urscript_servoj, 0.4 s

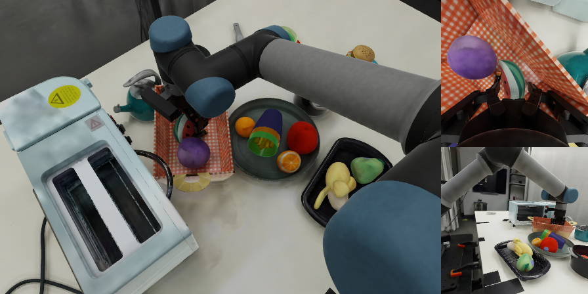R joints -186 -41 67 -116 -90 -105, 782 50 36, -1 -1 -100, 99 16 -1, 66. Camera 410 249 677, 35 -30 -89, -65 -76 0
servoj([-3.2473, -0.7177, 1.1665, -2.0170, -1.5759, -1.8357])
rq_move(57)

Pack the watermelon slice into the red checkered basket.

servoj([-3.2466, -0.7604, 1.1251, -1.9349, -1.5761, -1.8355])
rq_move(58)
